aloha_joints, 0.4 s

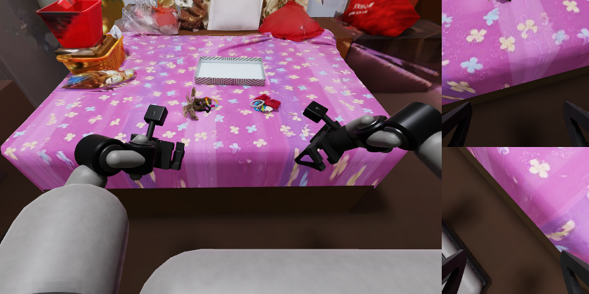R joints 5 58 5 -145 27 67 -37, 468 -173 118, 39 45 -80, 76 -65 0, 89. L joints 17 42 14 -149 59 69 20, 468 211 119, 70 -17 -69, -25 -97 -1, 89. Torso joints 354. Base. Camera 63 59 556, 69 1 -72, 0 -100 -1
[0.305, 0.733, 0.253, -2.606, 1.031, 1.210, 0.342, 0.99, 0.080, 1.007, 0.084, -2.537, 0.474, 1.162, -0.648, 0.99, 0.354, 0.000, 0.000, 0.000]

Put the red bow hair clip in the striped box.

[0.305, 0.733, 0.253, -2.606, 1.031, 1.210, 0.342, 0.99, 0.080, 1.007, 0.084, -2.537, 0.474, 1.162, -0.648, 0.99, 0.354, 0.020, -0.002, 0.001]
